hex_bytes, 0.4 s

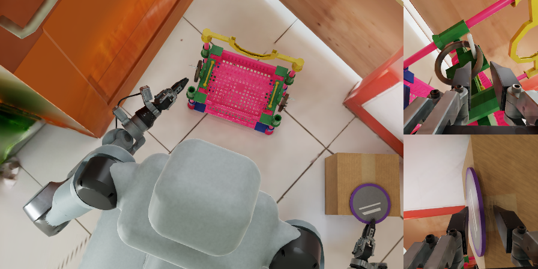R 539 1620 -27, 36 17 92, -6 98 -16, 29. L -54 1567 424, 73 -5 68, 30 -87 -39, 20. Camera 1792, 0 99 16, 100 0 0

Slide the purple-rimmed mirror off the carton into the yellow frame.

8047F380D80980C801FFF8027FC744800800800CA8
